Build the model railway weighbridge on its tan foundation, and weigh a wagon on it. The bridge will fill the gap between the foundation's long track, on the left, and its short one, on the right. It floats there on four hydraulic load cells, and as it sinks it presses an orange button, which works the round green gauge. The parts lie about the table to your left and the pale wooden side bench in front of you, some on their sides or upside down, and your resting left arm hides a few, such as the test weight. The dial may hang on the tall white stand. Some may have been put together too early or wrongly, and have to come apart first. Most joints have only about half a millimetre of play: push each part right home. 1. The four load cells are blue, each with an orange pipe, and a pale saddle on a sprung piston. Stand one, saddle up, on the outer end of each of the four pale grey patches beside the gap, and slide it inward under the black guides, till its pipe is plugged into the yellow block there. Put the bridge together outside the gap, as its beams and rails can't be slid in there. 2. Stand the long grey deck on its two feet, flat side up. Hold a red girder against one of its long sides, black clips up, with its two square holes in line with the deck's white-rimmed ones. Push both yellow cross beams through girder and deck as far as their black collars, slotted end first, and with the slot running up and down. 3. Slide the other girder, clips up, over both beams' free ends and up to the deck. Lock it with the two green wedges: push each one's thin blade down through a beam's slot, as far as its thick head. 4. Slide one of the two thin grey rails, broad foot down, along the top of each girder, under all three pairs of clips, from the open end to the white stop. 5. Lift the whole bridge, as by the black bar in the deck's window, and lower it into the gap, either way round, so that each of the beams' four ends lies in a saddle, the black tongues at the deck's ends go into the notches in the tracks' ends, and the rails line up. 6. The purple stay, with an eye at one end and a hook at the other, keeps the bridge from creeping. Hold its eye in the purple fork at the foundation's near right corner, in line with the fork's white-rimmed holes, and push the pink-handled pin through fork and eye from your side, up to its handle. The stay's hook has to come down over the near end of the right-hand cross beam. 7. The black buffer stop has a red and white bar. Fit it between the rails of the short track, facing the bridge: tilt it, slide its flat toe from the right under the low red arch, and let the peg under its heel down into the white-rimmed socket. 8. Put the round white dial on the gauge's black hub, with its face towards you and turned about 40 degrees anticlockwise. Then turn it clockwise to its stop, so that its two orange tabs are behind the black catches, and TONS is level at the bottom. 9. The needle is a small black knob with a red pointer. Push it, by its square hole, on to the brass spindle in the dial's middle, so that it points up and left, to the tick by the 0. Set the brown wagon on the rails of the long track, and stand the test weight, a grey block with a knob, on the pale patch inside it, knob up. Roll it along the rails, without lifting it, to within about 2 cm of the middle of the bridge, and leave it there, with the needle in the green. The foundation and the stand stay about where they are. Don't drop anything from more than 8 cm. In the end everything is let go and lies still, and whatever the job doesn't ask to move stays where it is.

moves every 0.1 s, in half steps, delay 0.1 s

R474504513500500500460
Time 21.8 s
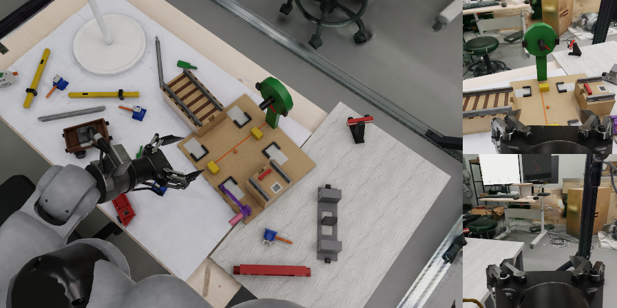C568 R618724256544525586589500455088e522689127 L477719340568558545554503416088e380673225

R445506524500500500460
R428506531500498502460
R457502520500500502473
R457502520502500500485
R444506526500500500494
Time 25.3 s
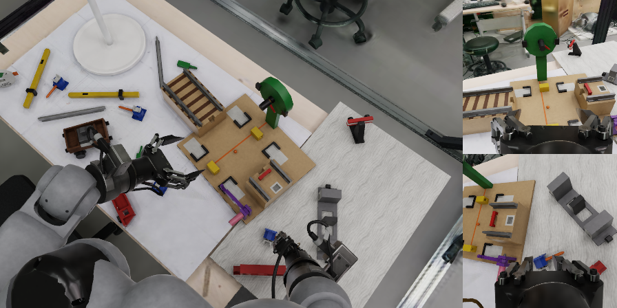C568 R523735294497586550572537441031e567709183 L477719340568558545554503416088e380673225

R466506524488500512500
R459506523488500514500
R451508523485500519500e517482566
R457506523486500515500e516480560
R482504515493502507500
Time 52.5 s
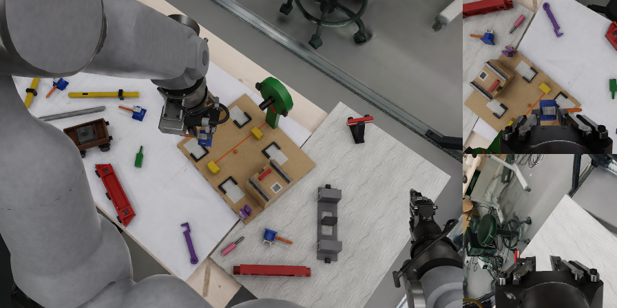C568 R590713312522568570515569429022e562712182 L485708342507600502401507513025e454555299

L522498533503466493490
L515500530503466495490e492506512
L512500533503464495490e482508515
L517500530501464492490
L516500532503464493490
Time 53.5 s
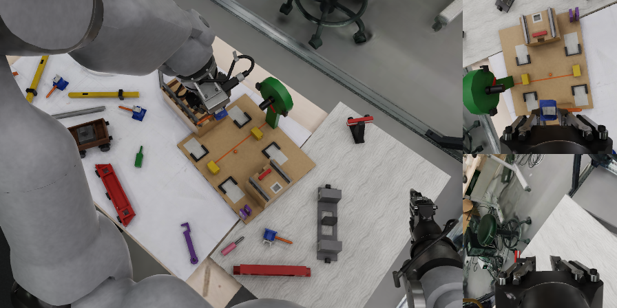C568 R590713312522568570515569429022e562712182 L493708359514598513417519448025e450559306

L507504527499466494490
L507504527499464494490
L507504527499464494490
L504504524499464494490
L504506524499464494490
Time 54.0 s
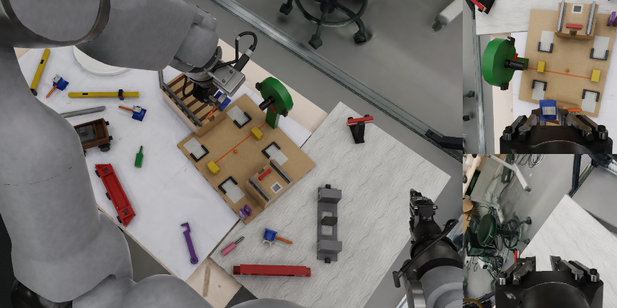C568 R590713312522568570515569429022e562712182 L494708367514597518440523423025e451561309

L506508523497464492490e485516521
L506510521497464492490e484518523
L505512519497464492490
L505514519497466492490
L505516519495466493490
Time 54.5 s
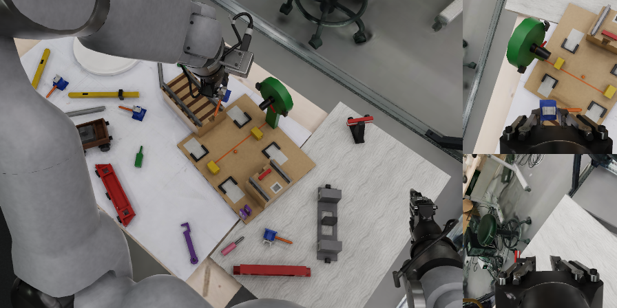C568 R590713312522568570515569429022e562712182 L494711373514597520471523407025e448564314

L505518517495466493490
L507518517497464492490
L506522513494464491490
L508526511492466491490
L506532513492466491490
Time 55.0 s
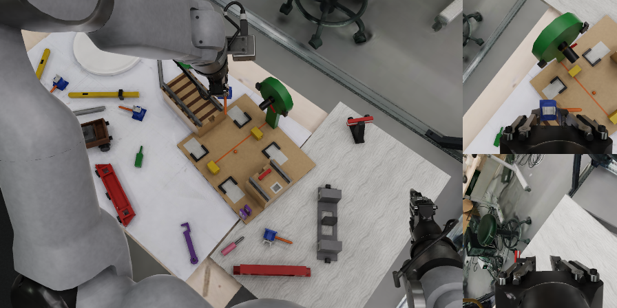C568 R590713312522568570515569429022e562712182 L495716378514597520505519402025e447570320

L510534512494466491490
L510538509492466491490
L511542506490466491490
L512546508490466490490
L514548508492466489490
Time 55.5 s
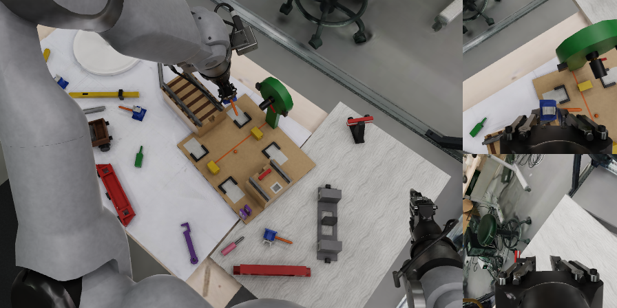C568 R590713312522568570515569429022e562712182 L497725380517597518538510408025e447578327

L514550508492466489490
L517552507490466490490
L509548507495478493490
L503540506497492496490
L500534502498496498490
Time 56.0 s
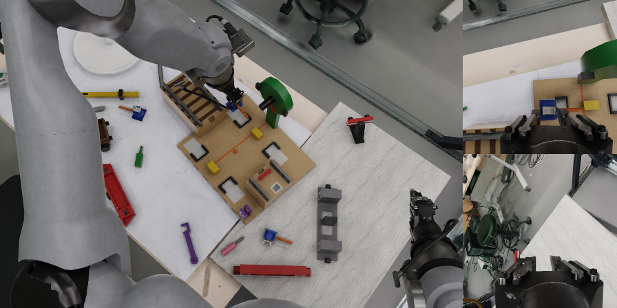C568 R590713312522568570515569429022e562712182 L499738382520597516560501420025e447588335

L503528504500496498490
L500522500
L500516500500496500490
L500514502
L502512502
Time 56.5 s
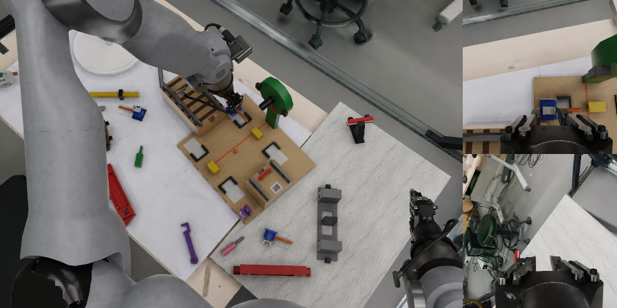C568 R590713312522568570515569429022e562712182 L499744383520597516563500422025e449593337

L502512502498498498490
L502512502
L500510502
L502506500
hold
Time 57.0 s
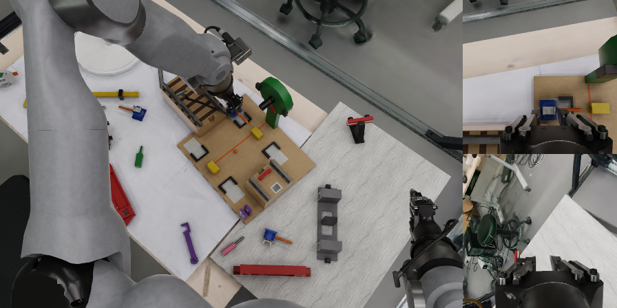C568 R590713312522568570515569429022e562712182 L499747383520597516564499423025e449595338

hold
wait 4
L500508500
L500516500
L500514498502502500490
L502508498
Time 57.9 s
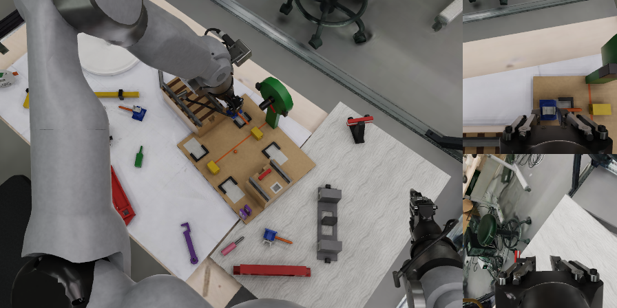C568 R590713312522568570515569429022e562712182 L500748383521596516564499423025e450596339

L501504494
L503502493
L506500489
L508500486
L505500491
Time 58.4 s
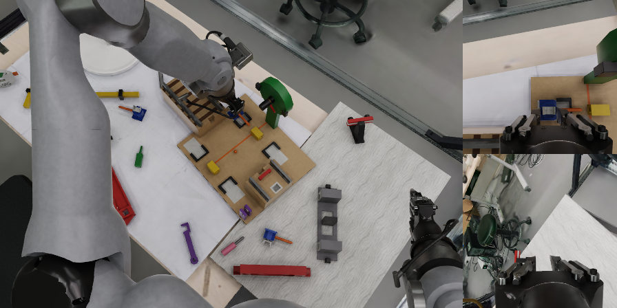C568 R590713312522568570515569429022e562712182 L501749382521596517563500423025e450597339

L505500491
L506500489
L507500491
L506500489
L507500491
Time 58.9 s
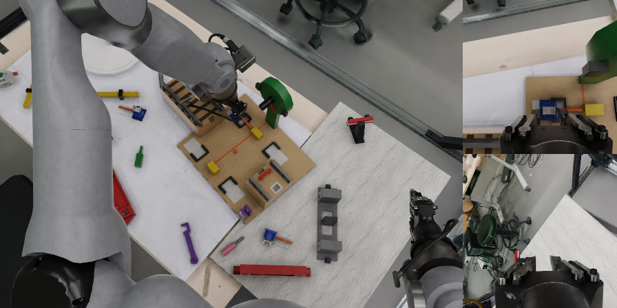C568 R590713312522568570515569429022e562712182 L502749380521596517563500423025e451597339

L507500491
L503500495
hold
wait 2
L503500495500500500514
L507500491500500500507
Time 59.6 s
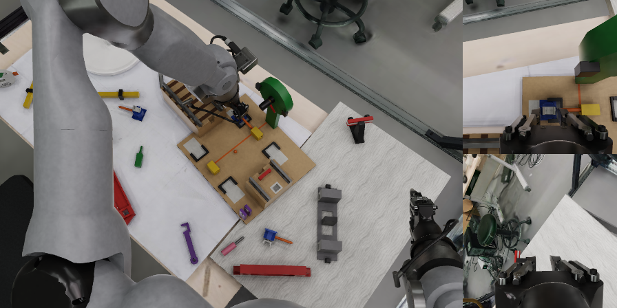C568 R590713312522568570515569429022e562712182 L503749379521596516563499423026e452596339

L507500493500500500505
L505500493
L507500491
L507500491
L503500493
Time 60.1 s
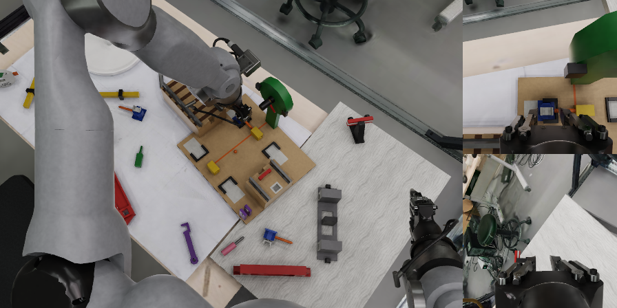C568 R590713312522568570515569429022e562712182 L505749378521596517563500423033e452596339

hold
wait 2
L491476495
L485452494
L481430493
L476422492
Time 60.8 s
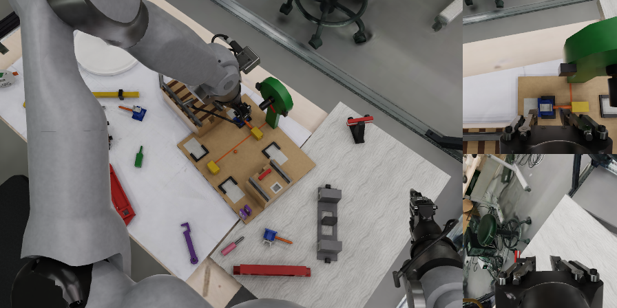C568 R590713312522568570515569429022e562712182 L503742376521596516563499423033e449591336

L459414495500498500515
L441408502500498500515
L432406507500498500510
L430404508
L459444507
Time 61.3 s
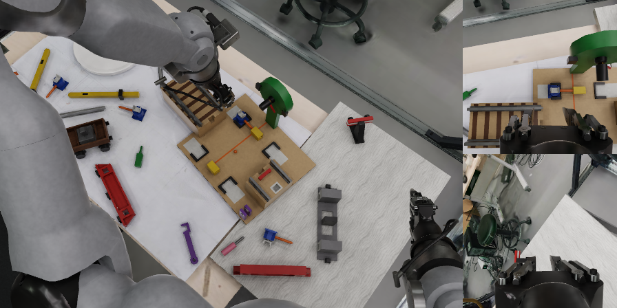C568 R590713312522568570515569429022e562712182 L491720375521597515564499423046e434577325

L487482506
L494502499
L494502501
L496500501
L496500501
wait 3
L474504515502492500500e484504499
L410520542506472497500e445520497
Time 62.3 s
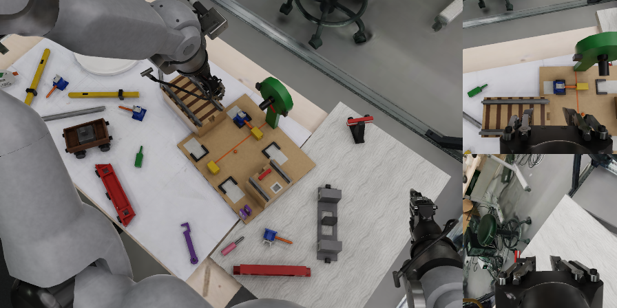C568 R590713312522568570515569429022e562712182 L487715376521596516565499424046e427575320

L334548559505450495500e402540494
L282584541501436496500e381562492
L279608503498436498500e385574489
L320610468492446501500e407572489
L390578464492466501500e442552494
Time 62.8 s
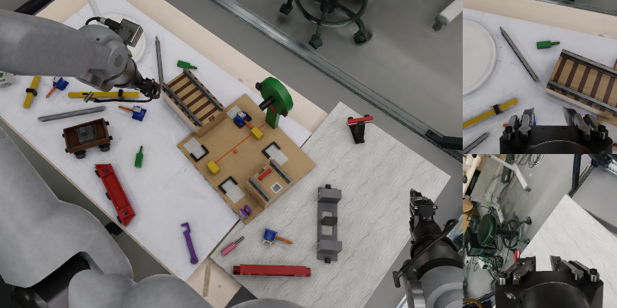C568 R590713312522568570515569429022e562712182 L442734383512596526592499460046e406586318

L459532485498486500500e477522496
L492504501
L501498504
L500498502
hold
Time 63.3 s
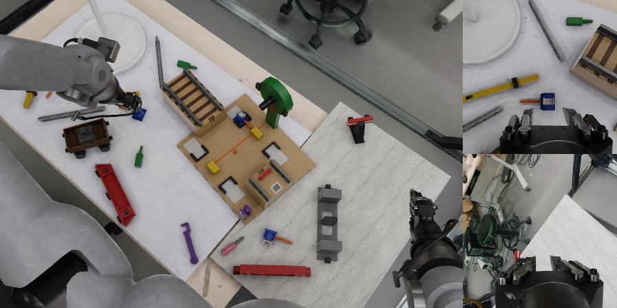C568 R590713312522568570515569429022e562712182 L432741379509596525595498470046e399592318

L503516508
L506530511500502500500
L506528509
L504522510
L501520508
L501518506
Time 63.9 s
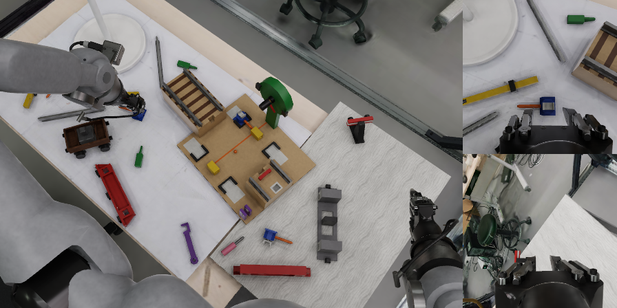C568 R590713312522568570515569429022e562712182 L433746381510596525595498469046e397598320

L501510506
L503508504
L503510504
L501512504
L501512504
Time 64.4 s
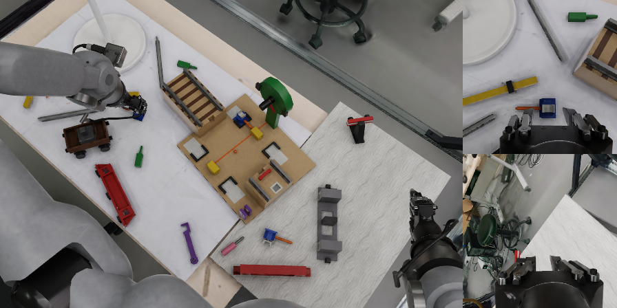C568 R590713312522568570515569429022e562712182 L433750382510596525595498470046e396602321

L501512504
L500508502
hold
L500500502500500500460
L500500502500500500460
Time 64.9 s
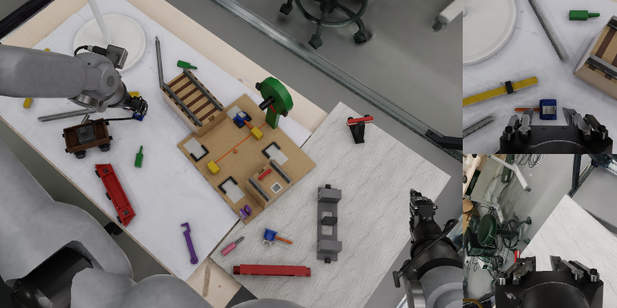C568 R590713312522568570515569429022e562712182 L433751383510596525595498470041e395604321

L500500500500500500466
L500500500500500500476
L500500500500500500476
L500500500500500500476
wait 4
L500476500
L500454500
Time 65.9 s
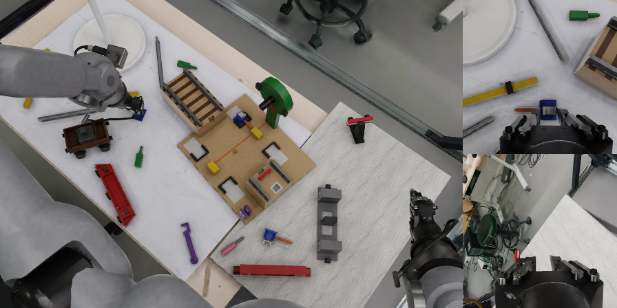C568 R590713312522568570515569429022e562712182 L433751383510596525595498470025e395603321

L510438500
L515436493
L530432487
L542430483
L529458489
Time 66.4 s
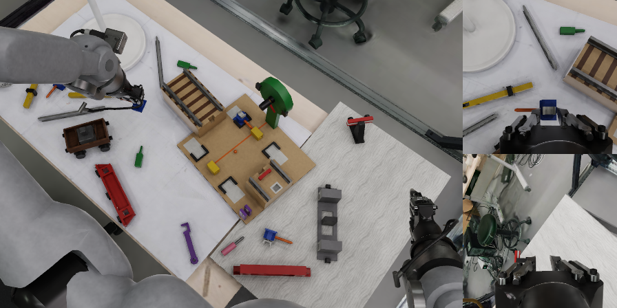C568 R590713312522568570515569429022e562712182 L437735381509596525595498470025e400590318

L512486498
hold
hold
L520486499502504500490e512488500
L569452500504514501490e543460501
L631420492507528505490e581432500
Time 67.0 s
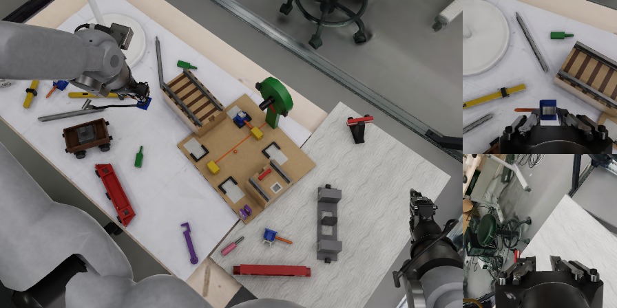C568 R590713312522568570515569429022e562712182 L443730381510596525595499467025e404584316

L674416462507540507490e611422499
L682440424502546510490e626428499
L652470405498542511490e615448499
L595490425497528507490e579470497
L538500463498512502490e532488499
